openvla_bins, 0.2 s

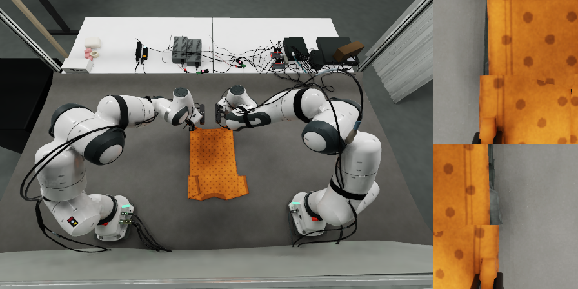R 74 -120 1147, -7 39 92, -4 -92 39, 12. L -153 -111 1142, 4 39 92, 4 92 -39, 12. Camera 1060, 2 -39 -92

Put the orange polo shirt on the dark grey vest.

128 126 133 128 128 128 10 128 126 133 128 128 128 10
